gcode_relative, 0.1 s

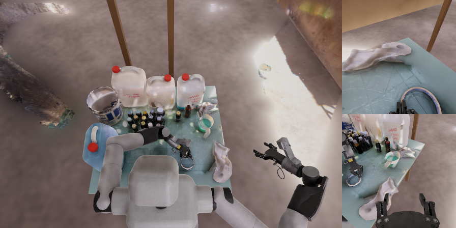R 264 -522 300, 70 42 -58, 51 -86 -2, 70. L 308 -165 28, -39 -68 -61, -87 50 0, 4. Camera -81 -38 1298, 49 0 -87, -1 -100 -1

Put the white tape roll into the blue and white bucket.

T2 G91 G1 X7.9 Y11.5 Z18.3 A1.2 B-0.5 C1.0 S0.0
